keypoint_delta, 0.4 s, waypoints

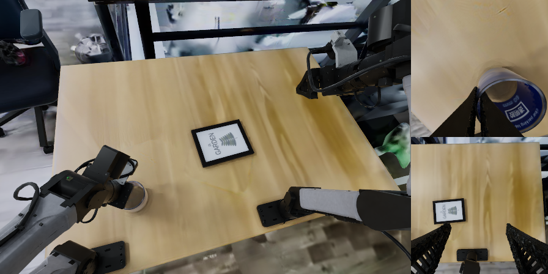R 341 376 355, -10 89 45, 98 1 21, 94. L -182 633 126, 1 98 22, 95 5 -30, 7. Camera 678, 11 89 45, 99 -12 0

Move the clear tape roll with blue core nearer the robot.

R500500500 L500511501493499506507500502
